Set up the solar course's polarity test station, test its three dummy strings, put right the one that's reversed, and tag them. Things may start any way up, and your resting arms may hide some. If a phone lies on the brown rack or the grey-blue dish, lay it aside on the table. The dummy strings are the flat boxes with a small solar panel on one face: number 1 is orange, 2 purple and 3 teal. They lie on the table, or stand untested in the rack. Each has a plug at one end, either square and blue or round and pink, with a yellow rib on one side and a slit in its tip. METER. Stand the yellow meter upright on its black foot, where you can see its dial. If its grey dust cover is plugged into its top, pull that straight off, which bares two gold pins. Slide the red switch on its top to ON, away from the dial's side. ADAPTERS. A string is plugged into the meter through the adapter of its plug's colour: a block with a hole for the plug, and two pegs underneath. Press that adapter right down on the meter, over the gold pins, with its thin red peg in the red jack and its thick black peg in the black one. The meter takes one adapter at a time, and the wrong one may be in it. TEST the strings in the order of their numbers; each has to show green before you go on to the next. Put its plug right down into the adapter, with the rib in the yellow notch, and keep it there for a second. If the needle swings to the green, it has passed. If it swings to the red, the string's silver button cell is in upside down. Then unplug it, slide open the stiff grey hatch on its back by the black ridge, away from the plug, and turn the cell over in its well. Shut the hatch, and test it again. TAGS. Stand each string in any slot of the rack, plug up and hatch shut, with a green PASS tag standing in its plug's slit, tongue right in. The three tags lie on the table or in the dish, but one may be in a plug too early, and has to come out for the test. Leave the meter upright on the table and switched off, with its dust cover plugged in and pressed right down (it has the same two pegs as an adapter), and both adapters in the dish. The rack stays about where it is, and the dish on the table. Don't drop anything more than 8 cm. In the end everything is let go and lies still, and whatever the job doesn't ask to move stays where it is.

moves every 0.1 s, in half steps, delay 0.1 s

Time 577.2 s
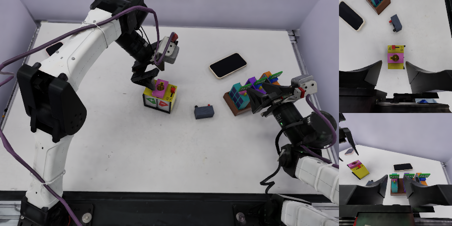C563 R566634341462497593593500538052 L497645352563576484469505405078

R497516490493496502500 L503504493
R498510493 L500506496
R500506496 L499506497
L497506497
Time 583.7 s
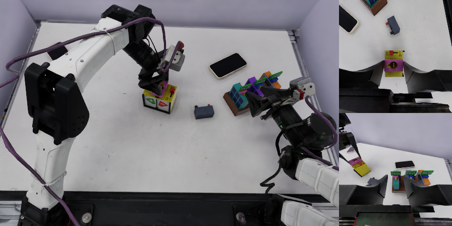C563 R566637340461500592592503539052 L501650348563575480469501405061

L502444501507500494490
L499458497504500495490
L499462497506500496490
L500458500506500496490
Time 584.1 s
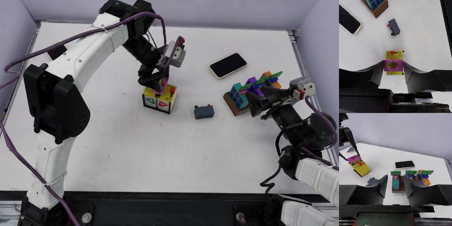C563 R566637340461500592592503539052 L501647349563575481469501405061

L500458500507500494490
L502458501508500495490
L500468500506500496490
L500472500506500496490
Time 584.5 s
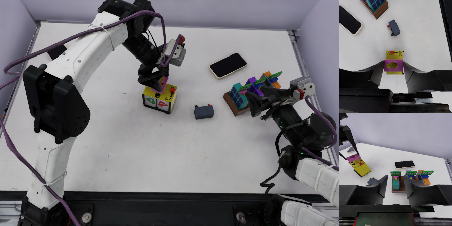C563 R566637340461500592592503539052 L501645349563575481469502405061

L500472500506500496490
L500476500506500496490
L500478500506500496490
L502482501
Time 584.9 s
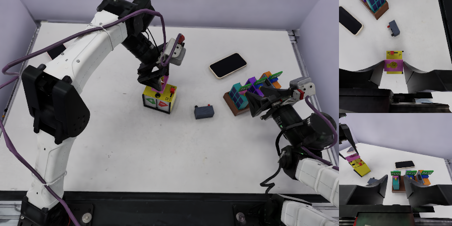C563 R566637340461500592592503539052 L501644349564575482469503405061

L502492501
L501504498
L500510500
L500512500
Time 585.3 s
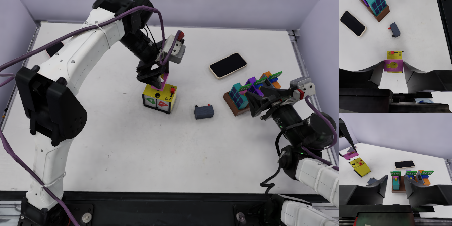C563 R566637340461500592592503539052 L501641348565574483469505405061

L501510498
L503510499
L503510499
L502510501
L502508501
L502508501
L502508501
L502508501
L500492500
L497476501497498501490
L473452503501490498490
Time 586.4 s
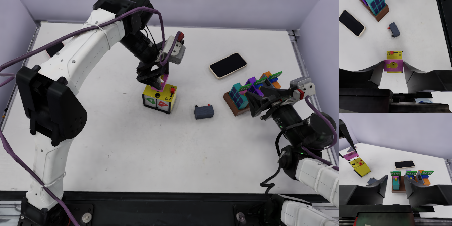C563 R566637340461500592592503539052 L501641348565574483469505405061

L448436502505482498490
L399446486502472501490
L355438482506460500490
L333440478511454498490
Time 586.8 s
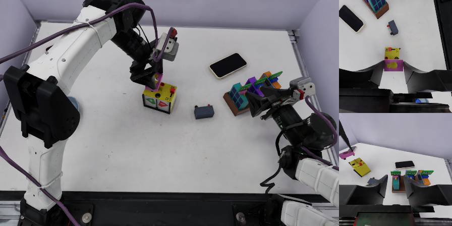C563 R566637340461500592592503539052 L493638346565574485476501403061

L329452479513452499490
L335480479511456500490
L339502480508458501490
L341520479506460502490
